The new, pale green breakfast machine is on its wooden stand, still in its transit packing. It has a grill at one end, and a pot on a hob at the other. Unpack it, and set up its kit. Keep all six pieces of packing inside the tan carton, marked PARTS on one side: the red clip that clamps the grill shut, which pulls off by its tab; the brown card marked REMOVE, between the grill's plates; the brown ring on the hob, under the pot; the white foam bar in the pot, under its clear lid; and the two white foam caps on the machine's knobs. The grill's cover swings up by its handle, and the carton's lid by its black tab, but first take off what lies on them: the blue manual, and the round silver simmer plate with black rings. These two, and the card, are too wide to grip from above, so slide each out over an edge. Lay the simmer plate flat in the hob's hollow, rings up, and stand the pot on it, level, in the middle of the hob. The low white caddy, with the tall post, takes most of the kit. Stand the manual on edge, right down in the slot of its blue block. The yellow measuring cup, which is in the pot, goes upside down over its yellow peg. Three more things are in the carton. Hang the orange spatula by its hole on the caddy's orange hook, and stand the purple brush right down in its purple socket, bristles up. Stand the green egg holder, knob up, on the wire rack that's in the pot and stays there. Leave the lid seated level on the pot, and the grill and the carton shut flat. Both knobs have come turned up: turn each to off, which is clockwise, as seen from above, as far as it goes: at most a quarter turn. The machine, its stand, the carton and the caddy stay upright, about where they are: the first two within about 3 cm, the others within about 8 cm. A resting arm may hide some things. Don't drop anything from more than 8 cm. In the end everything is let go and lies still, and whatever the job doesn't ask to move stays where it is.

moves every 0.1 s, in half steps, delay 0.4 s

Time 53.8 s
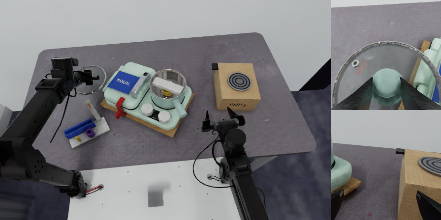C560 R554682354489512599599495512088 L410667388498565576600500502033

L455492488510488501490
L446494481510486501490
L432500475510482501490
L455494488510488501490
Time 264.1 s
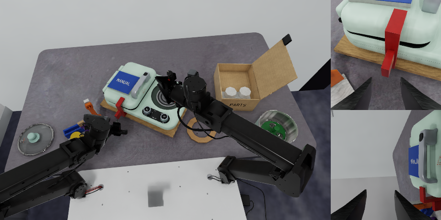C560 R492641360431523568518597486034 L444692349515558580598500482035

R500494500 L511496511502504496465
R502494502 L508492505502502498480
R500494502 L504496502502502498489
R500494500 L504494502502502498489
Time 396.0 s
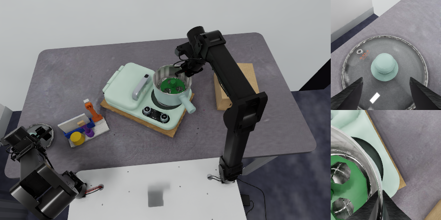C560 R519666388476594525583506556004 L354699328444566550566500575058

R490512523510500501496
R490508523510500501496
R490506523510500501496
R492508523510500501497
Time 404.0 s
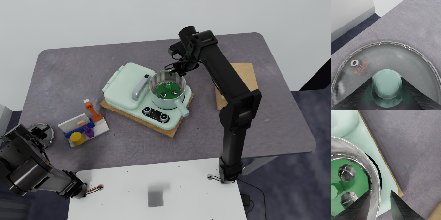C560 R516666392480593531583499556025 L346706333444567548565500576033

hold
L495492506
L495490506
L495490506
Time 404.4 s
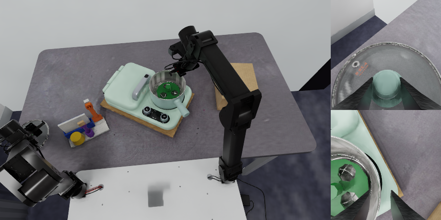C560 R516666392480593531583499556025 L347699333445568548565499576033

L495488506
L495490506
L495490506
L495490506
L495490506
L495490506
R521492488506506503514 L507472529503510506490
R542482476510512505514 L519456550505518507490
R555470475514516505508 L526448561507524507490
R535476487512512505500 L520468538504516502490
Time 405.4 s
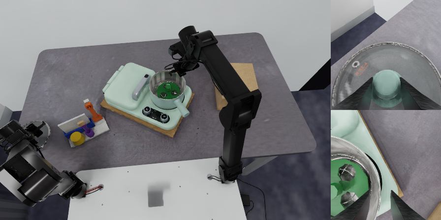C560 R516666392480593531583499556025 L347699333445568548565499576033

R540488482512514505517 L527472537502516502490
R553492473513518507516 L534468545502520502490
R565484470517522508508 L539458556504524502490
R542486484513514507500 L526470539502516502490
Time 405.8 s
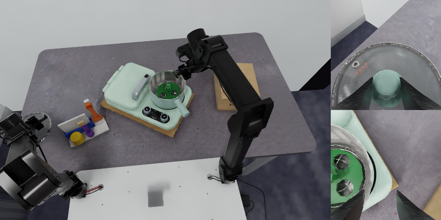C560 R524663387480591538586498550039 L350691342448564557573499568033

R542488482512514505517 L530476539502516502490
R551490475513516507517 L538476548500518500490
R563484468517520510509 L545466559502522502490
R540486480513514507500 L530476539502514502490
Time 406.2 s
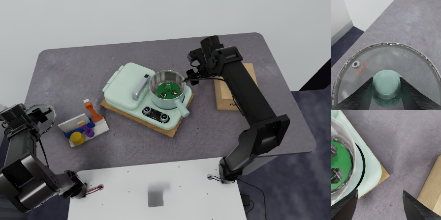C560 R534662381482587546591497541054 L357685350455563563581499558033

R538488480511512507517 L533480537500514500490
R549490473513516507516 L540480546500516500490
R564486466517518508509 L549474557502520500490
R540486480513512507500 L533480537502514500490
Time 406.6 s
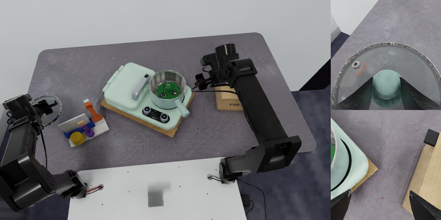C560 R545660376485582554595497531071 L364681359462562569587499549033

R513492493508504505500 L535482533502514500490
L546480541500516500490
R498496502 L560476550502520500490
R498496502 L539482532502512502490
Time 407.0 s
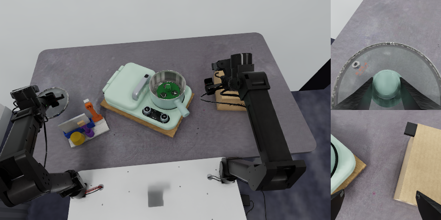C560 R555659370488578562598499520087 L371677367470563572592499539033

R498496502 L540484528502512500490
R498496500 L549480535500514500490
R498496500 L564476542502518500490
R498496500 L544482528502512500490
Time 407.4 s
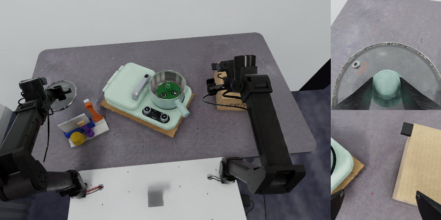C560 R555659370488577562598499520087 L380674374478562575596499529033

R498496500 L542486524500512500490
R498496500 L552482527500514500490
L571476535502518498490
L548482525502512498490
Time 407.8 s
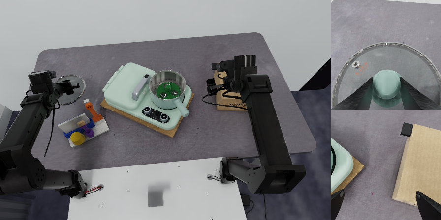C560 R555659370488577562598499520087 L390671380486562577598500519033

L546486521502510498490
L556484521502512500490
L572478525502518500490
L549482517502512498490
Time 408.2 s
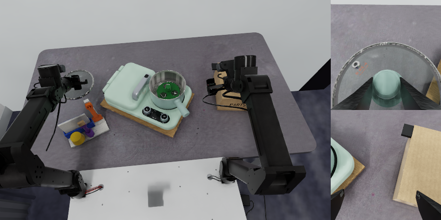C560 R554658370487577563598500521087 L401668385493562578600500509033

L547486515500510498490
L559484516500514500490
L575480517502518500490
L551484511502512498490
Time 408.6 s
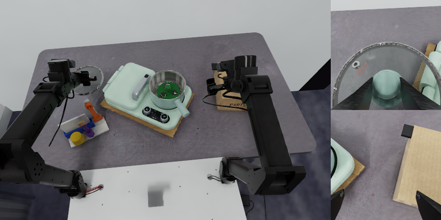C560 R554658370487577563598500521087 L411665389500562579600499500033

L549486509502510500490
L559484510500512500490
L577480509502518498490
L552486507502512498490
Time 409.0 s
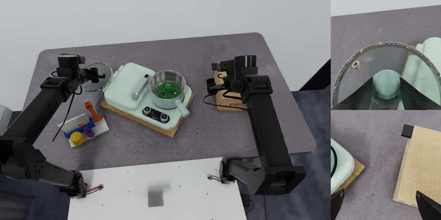C560 R554658370487577563598500521087 L423663391508562578600499490033

L552486503500510498490
L562484502500512498490
L578480501502516498490
L552486501502512498490
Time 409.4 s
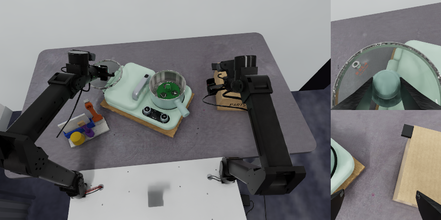C560 R554658370487577563598500521087 L434660392515561577598500481033

L551488497500510498490
L561486494500512500490
L579482492502516498490
L553488495502512498490
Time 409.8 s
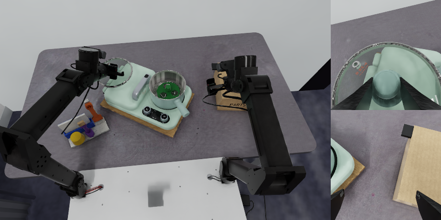C560 R554658370487577563598500521087 L446658392522561576596499473033

L549490495500510498490
L559488492500512500490
L578484485500516500490
L553488489500512498490
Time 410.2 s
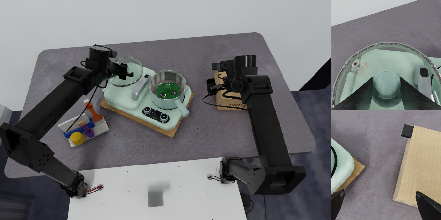C560 R554658370487577563598500521087 L457655390529561574593499464033

L549492491500510498490
L559492490500512500490
L578488483500516500490
L553492487500512500490
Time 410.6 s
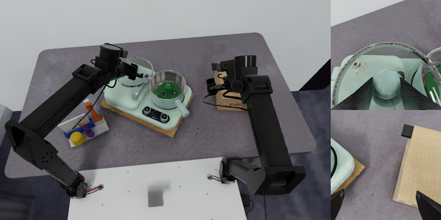C560 R554658370487577563598500521087 L469653388535561571590499456033

L549494489500512500490
L559496488498514500490
L578496481498518500490
L556498485500514500490
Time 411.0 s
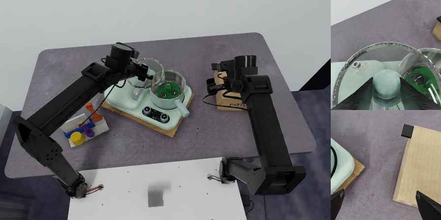C560 R554658370487577563598500521087 L480652385541561567586499448033

L552502483500512502490
L558504481500514502490
L569506476498516502490
L548526482498512502490
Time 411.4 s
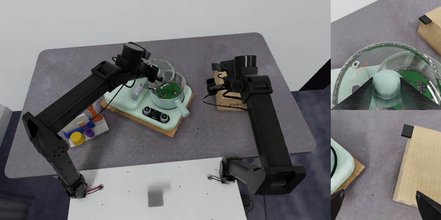C560 R554658370487577563598500521087 L491652382547562563581499441033

L523544492500506500490
L508544501
L506530503
L506508505
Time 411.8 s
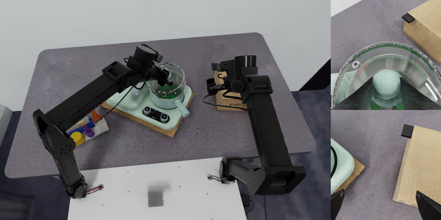C560 R554658370487577563598500521087 L501653378551564558576499435033

L504510502
L502510500500502500524
L502508500498502500524
L500508498498500502517
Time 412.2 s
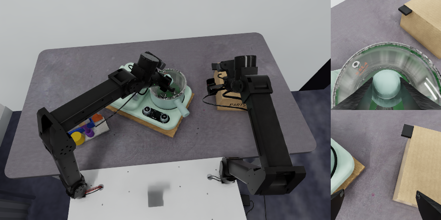C560 R554658370487577563598500521087 L502660379551563559576500434033

L498512498
L491502489
L484494480
L482494476
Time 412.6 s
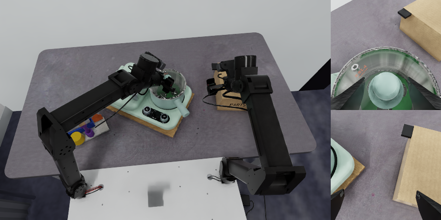C560 R554658370487577563598500521087 L502660379552562559575499434055

L486502479496502504500
L490510483493502505500
L489510485493500505500
L489508487496500504500
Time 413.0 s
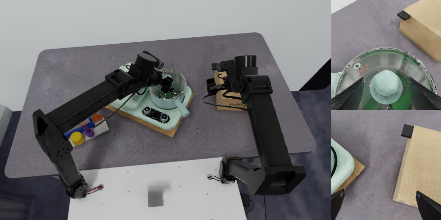C560 R554658370487577563598500521087 L500656376553561560575499434055

L489506487
L489506487
L493510489496500504500
L497514492495500506500
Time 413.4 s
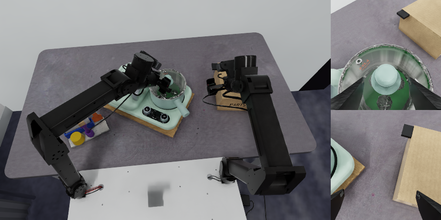C560 R554658370487577563598500521087 L498654374552561559575499434055

L497518494493500505500
L498518496494500503500
L498516496
L498516498
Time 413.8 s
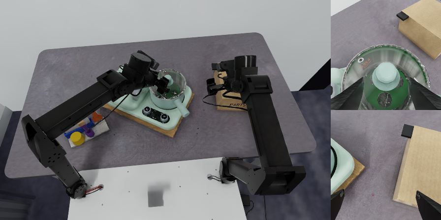C560 R554658370487577563598500521087 L497653373553561559575499434055

L498516498
L498514498
L498516498
L498516498
L498514498
L498516498
L498516498
L498514498
L471514485498498504506
L445514471498494502506
L439510470498494502500
L440506472500492500506
L437512468498492502505
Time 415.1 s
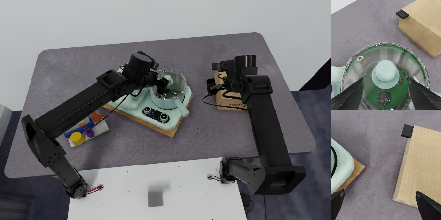C560 R554658370487577563598500521087 L496654372552562559575499434058

L441512470498494502500
L439510470498494502506
L435512468498492502506
L441510468498494502500
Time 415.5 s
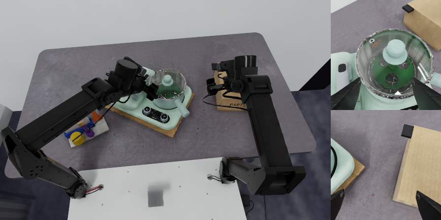C560 R554658370487577563598500521087 L484653365550561562578500437066

L439512468498494502506
L435514464498494502506
L439514466
L441512466496496502506
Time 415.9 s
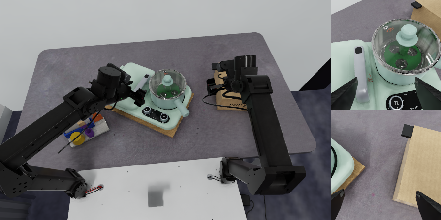C560 R554658370487577563598500521087 L472652360547559566581500442071

L441514464496496502505
L445514465496496504500
L466514477
L472516481496500504506
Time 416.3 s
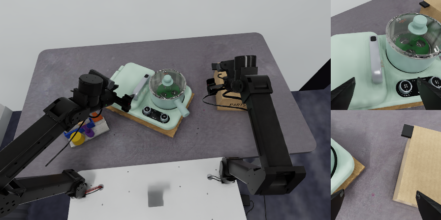C560 R554658370487577563598500521087 L459651354545557569584500445079

L472516479496500502506
L472512479
L478512482496500502500
L483514484
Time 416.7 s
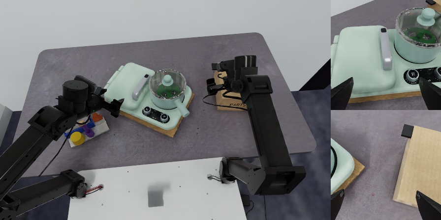C560 R554658370487577563598500521087 L451651350543557570585500448084

L485514487494500501500
L485514487494500501500
L487514487
L487514487
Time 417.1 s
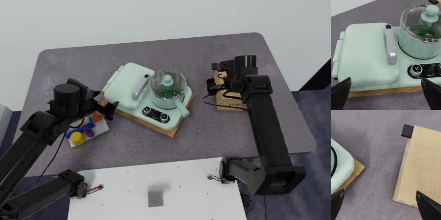C560 R554658370487577563598500521087 L447651348542556571586500449087

L489514489
L495514491
L501512492
L501512494
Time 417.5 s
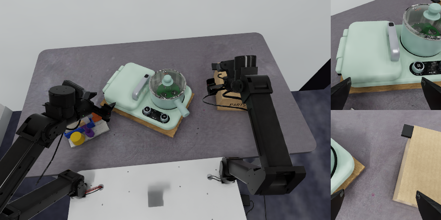C560 R554658370487577563598500521087 L444651347542556572587500450087

L501512494
L501512494
L501512494
L501512494
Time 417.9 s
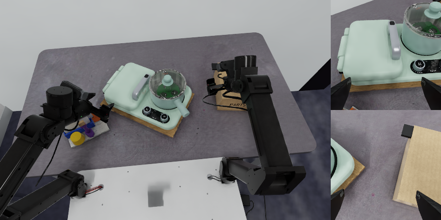C560 R554658370487577563598500521087 L443651346542556571587500450087

L501512494
L500508496
L500504498
hold
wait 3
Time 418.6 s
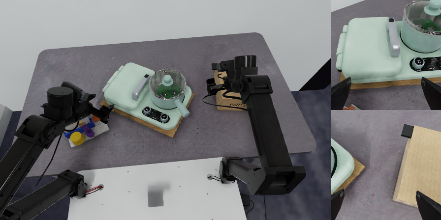C560 R554658370487577563598500521087 L443652345542558570586499449087

hold
hold
hold
hold
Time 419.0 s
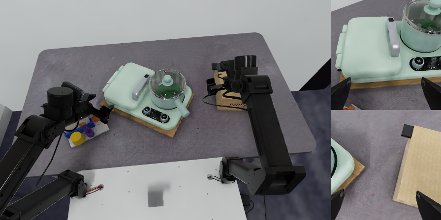C560 R554658370487577563598500521087 L443652345542558570586499449087

hold
hold
hold
hold
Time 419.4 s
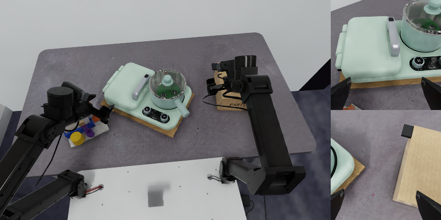C560 R554658370487577563598500521087 L443652345542558570586499449087

done
